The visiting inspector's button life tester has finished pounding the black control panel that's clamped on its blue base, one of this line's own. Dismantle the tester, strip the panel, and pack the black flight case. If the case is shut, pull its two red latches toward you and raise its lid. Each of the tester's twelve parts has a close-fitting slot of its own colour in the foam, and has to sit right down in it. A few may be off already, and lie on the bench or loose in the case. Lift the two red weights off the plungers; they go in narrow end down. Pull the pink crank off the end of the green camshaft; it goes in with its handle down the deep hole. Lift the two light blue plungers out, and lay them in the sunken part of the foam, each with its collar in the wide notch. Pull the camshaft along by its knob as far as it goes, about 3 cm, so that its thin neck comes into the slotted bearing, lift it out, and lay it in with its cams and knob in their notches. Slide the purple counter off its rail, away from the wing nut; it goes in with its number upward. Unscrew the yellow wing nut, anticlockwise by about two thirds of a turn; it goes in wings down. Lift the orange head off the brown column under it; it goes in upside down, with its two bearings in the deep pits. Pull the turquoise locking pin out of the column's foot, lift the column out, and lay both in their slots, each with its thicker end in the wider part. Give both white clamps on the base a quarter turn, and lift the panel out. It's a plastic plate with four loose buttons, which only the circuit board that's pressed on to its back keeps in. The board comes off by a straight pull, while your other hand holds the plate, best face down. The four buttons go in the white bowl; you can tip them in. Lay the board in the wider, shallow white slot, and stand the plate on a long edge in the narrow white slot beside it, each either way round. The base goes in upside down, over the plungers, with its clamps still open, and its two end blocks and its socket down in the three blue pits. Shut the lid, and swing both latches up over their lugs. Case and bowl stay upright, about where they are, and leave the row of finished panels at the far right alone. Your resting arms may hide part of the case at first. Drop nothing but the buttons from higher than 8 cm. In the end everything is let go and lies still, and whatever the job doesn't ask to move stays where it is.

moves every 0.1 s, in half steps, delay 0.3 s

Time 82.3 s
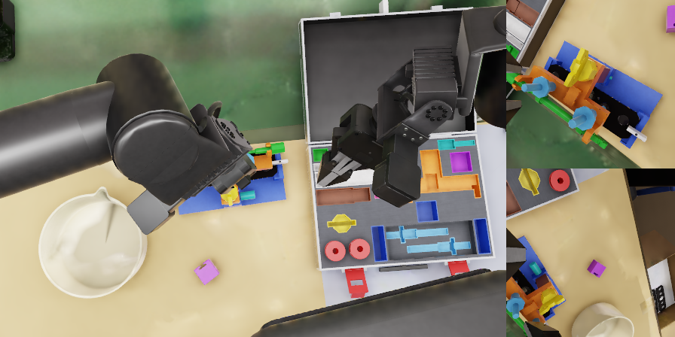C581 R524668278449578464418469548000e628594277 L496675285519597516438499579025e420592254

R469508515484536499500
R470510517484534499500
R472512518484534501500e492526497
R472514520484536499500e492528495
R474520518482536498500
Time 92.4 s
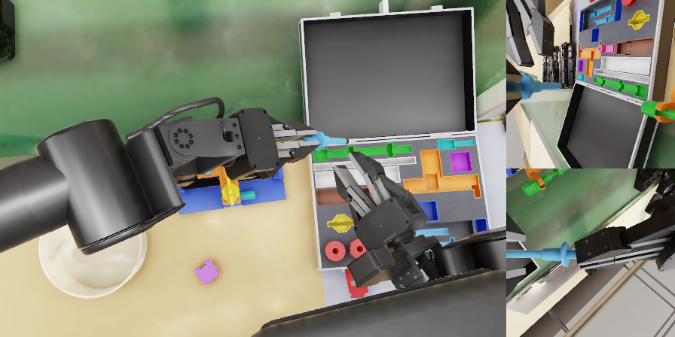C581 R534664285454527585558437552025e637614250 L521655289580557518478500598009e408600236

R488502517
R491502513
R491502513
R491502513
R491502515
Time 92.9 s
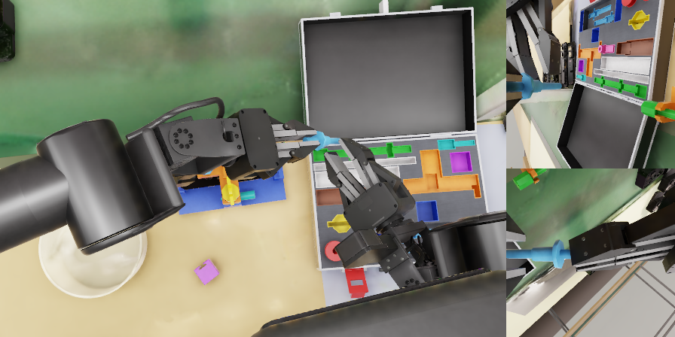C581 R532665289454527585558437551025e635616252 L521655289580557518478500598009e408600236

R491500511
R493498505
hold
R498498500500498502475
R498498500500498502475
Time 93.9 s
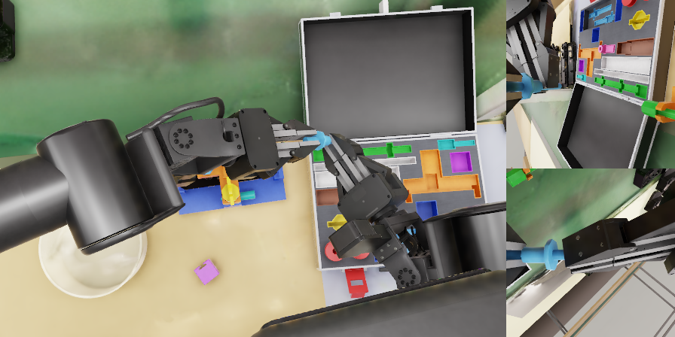C581 R530666291453527584558437552009e634617253 L521654289580557518478500598010e408600236

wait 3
L500500500500500500514
L500500500500500500508
L500500500500500500505
R496498500
R496498500
hold
L476482494
L453466488500500502500
L440456493
R514502483489496489492 L442468497497490514510
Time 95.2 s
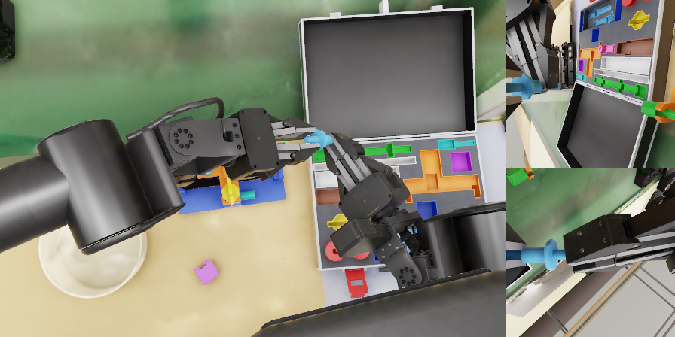C581 R531666291453527584558437552009e635616253 L520654288580557517479501598017e406598235

R525504468478492478492 L440484497492482525510
R538502461476490476492 L440496497491482529507
R546508462476490476492 L434510500491482529500
R532508477485494485492 L457506504494490518500
R532508481487496487492 L459514504497492516500
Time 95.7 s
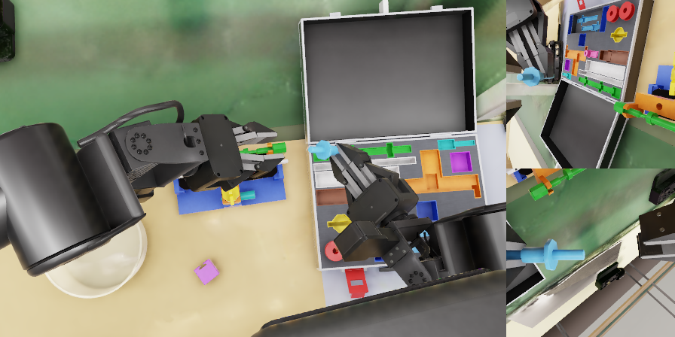C581 R536668284454546576545438565009e638611253 L503651284566572520467505594026e401590230

R545522468481492482492 L446530499492486519500
R542518474485494485492 L452526500492488517500
R547524472483494482492 L456530502492488517500
R551530466479492482492 L451538504492486521500
R549528472483494482492 L458536500492488519500
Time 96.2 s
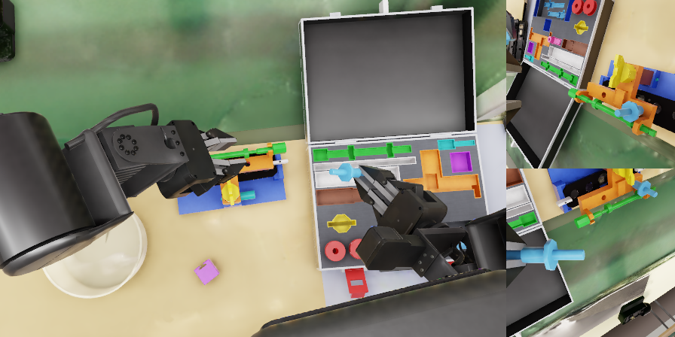C581 R546672278458563566533443575009e644602251 L491657284552583520457505590026e401588230

R551530472483494482492 L466536501492488519500
R551534466481494482492 L468542503492488521500e516520523
R553534471483494482492 L474540504492490517500e518522524
R549536470481494482492 L486540503490488517500
R555540471482494480492 L490542503490486521500
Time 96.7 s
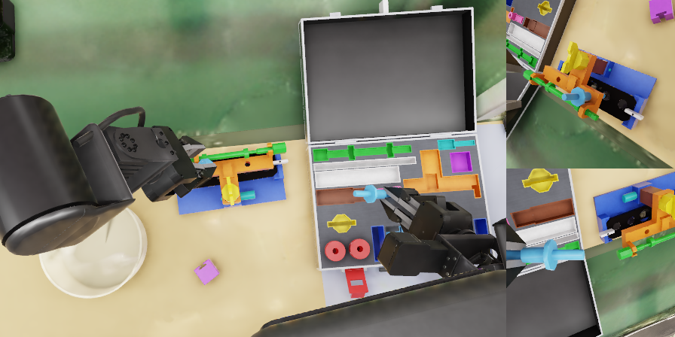C581 R559680270466579551519452586009e647595248 L480667283533593518446503584026e404589235

R548536476483494482492 L496536504492488517500
R546540476481494482492 L500518502495496510500
R546542476480492480492 L502506502
R538534481485494483492
R527530486485494485492 L500498504
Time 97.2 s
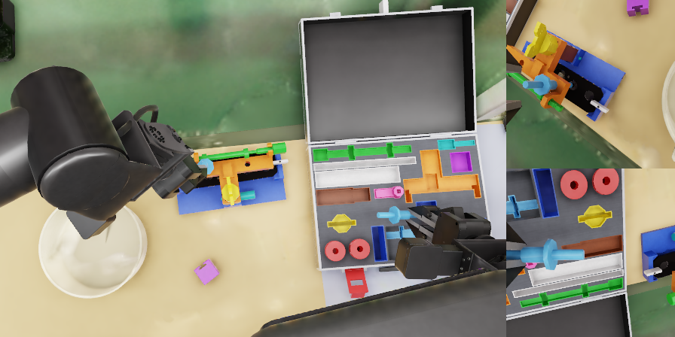C581 R569689263475590537508464593009e649592247 L478674283520597514438501579026e408593241

R523532484483494486492
R519528492487496487492 L500498504
R515522491489496489492 Le498486502
R507518495491496491492 Le498484502
R506516499491496491492
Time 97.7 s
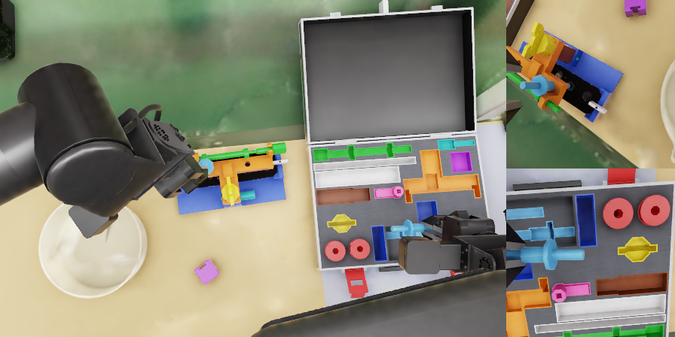C581 R578698259488597522499477597009e647595249 L478674284519597514439501579026e409593242

R504516496491496493492
R504514500493498493492
R506514497493498491492
R504514498493496491492
R500510500494498495492
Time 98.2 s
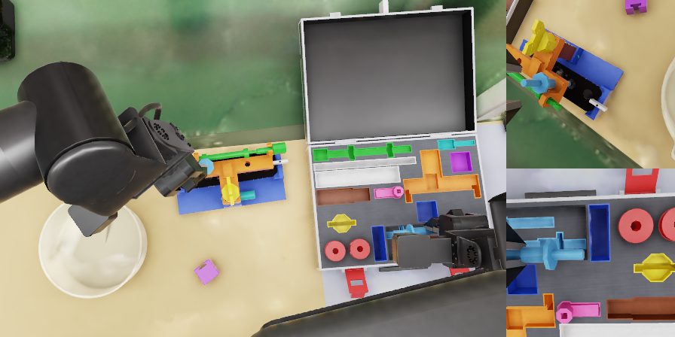C581 R580702258494599514495486599009e644599252 L478674284519597514439500579026e409592242

R500504500
hold
hold
hold
R500510498
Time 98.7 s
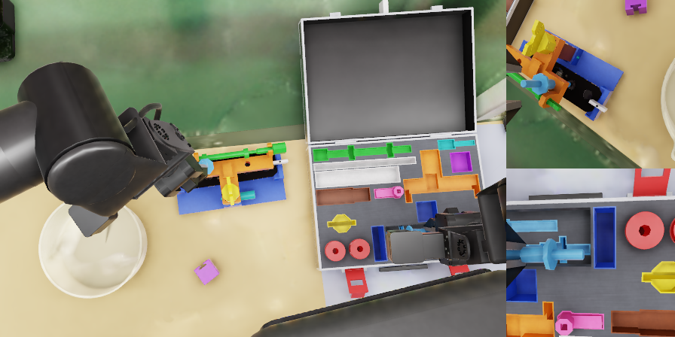C581 R580704258498599510493490599009e642602255 L478674284519597514439500579026e409592242

R500520498498500500492
R500522496
R500518496496498500492
R500516496
R498514498
R498512498
R498514498
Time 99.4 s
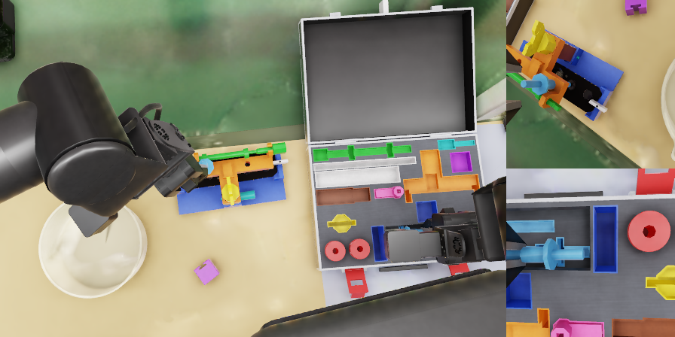C581 R580708258498600509492491599009e641603255 L478674284519597514439500579026e409592242

R500510496
R500504496
hold
hold
hold
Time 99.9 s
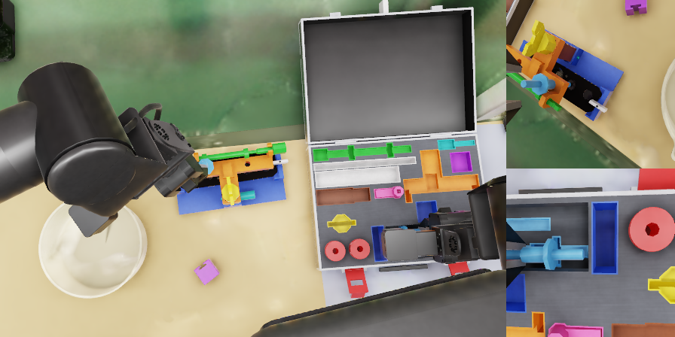C581 R580710258498600509492491599009e640605255 L478674284519597514439500579026e409592242

R500500496
R499500494498502498492
R500502496
R498504502
R502504502
R500504500
R500506500
R500506498
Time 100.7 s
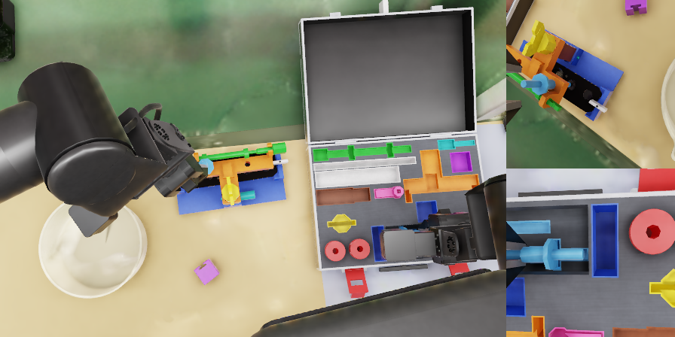C581 R580711257499600508493492599009e640605256 L478674284519597514439500579026e409592242

R500502498
hold
hold
hold
R500500498500500500514
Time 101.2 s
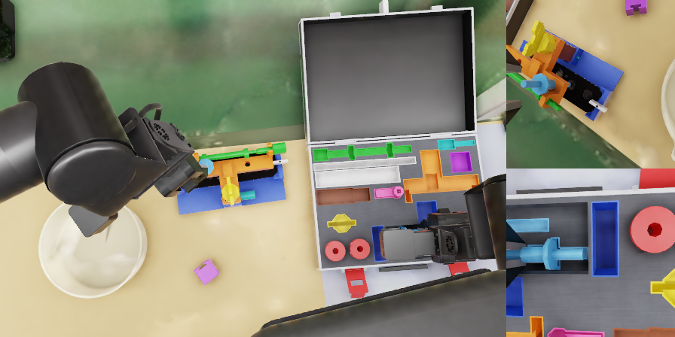C581 R580711258499600508493492599009e640606256 L478674284519597514439500579026e409592242

R500500498500500500508
R500500500500500500505
hold
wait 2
R500480500
R500460500
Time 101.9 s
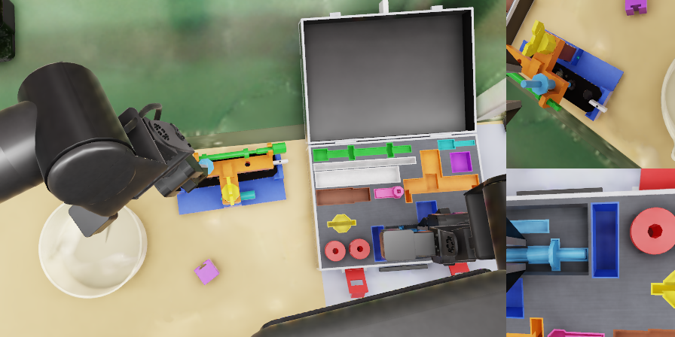C581 R580711257499600508493492599017e640605255 L478674284519597514439500579026e409592242

R499430506
R499410508
R497442512
R499480512
R502498504
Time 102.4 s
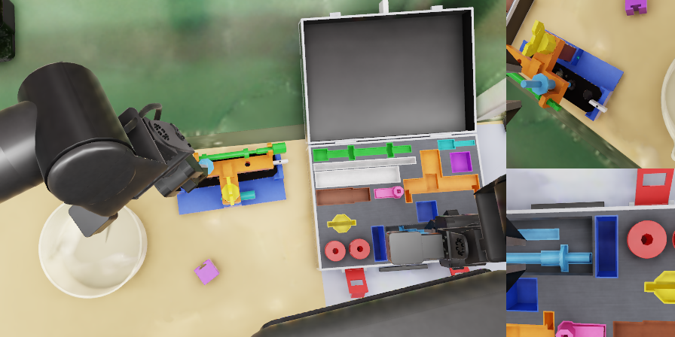C581 R580699256500600506493494600017e642602255 L478674284519597514439500579026e409592242

hold
hold
hold
R473474510497498516484
R444448519493496530484
R441450527498496526492
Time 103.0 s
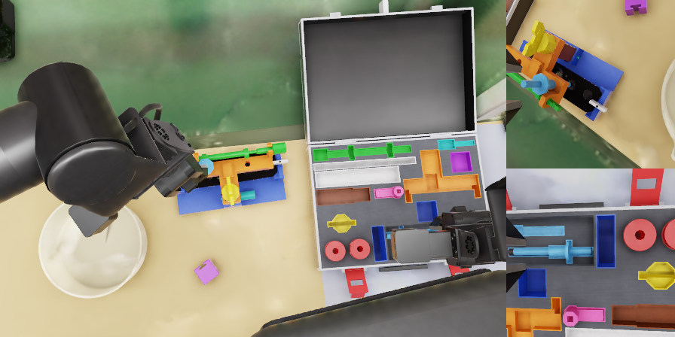C581 R580697257499600508493492599017e644598255 L478674284519597514439500579026e409592242

R439466531498498518500
R435472528497498516500
R456482524501498510500
R456484522501500510500
R442484523497500512500
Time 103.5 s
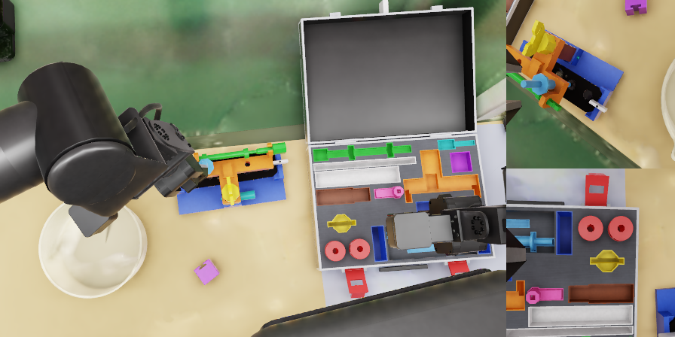C581 R565687262479598502491496600000e644594256 L478674284519597514439500579026e409592242

R431480532499498512500
R454486522499498508500
R454488522499498508500
R442486523499498510500
R429482530499498512500
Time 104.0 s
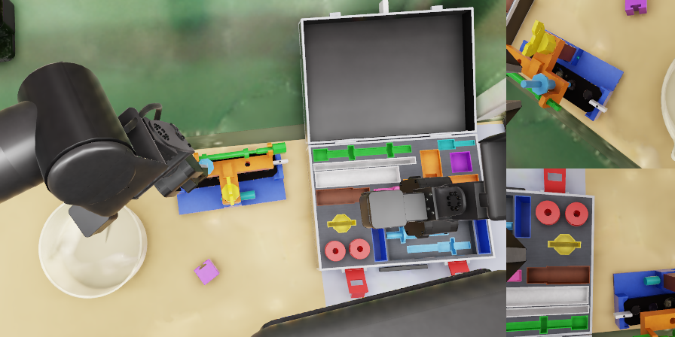C581 R552683267471596501491496599000e639598262 L478674284519597514439500579026e409592242

R454488522499500508500
R454490522499500508500
R442490523497500510500
R429486528499498512500
R454490520499498508500
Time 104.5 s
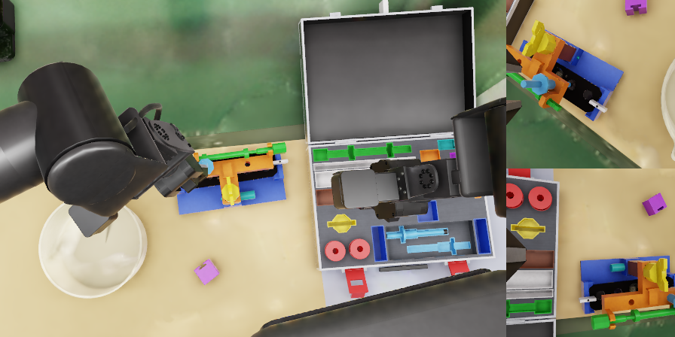C581 R538680273463593499490497599000e632603269 L478674284519597514439500579026e409592242

R454492518499498508500
R440492523497500510500
R427488528497498512500
R452492520499498508500
R454494520499500508500
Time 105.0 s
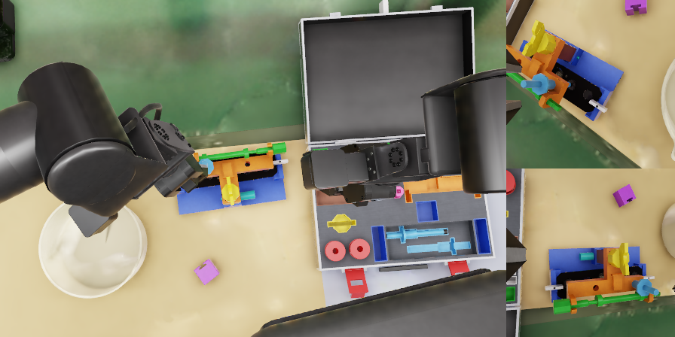C581 R525678278456590497489498599000e625606273 L478674284519597514439500579026e409592242

R442496523497500512500
R429494528497498514500
R454496518499498508500
R454500516499498510500e474520504
R442502519497498512500e468526503
